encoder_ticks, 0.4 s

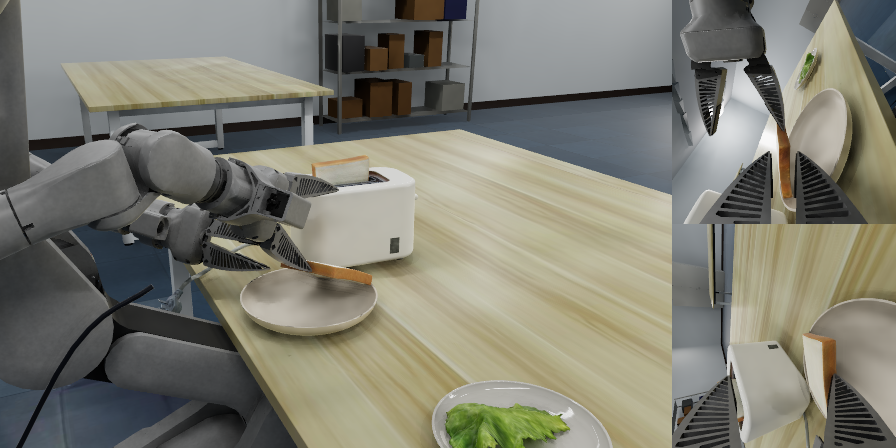R joints -128 4 -10 -148 86 -24 -46, 412 -29 137, 77 38 -50, -45 -22 -86, 119. L joints 127 40 8 -112 50 -29 11, 345 40 77, 67 -73 -13, -39 -20 -90, 29. Camera 37 -877 483, 41 85 -34, 90 -43 0
591,2091,1932,368,3029,1780,1525,119,3492,2505,2136,773,2619,1715,2174,29

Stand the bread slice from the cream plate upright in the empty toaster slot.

591,2091,1932,368,3029,1780,1525,119,3490,2485,2150,749,2626,1756,2145,31
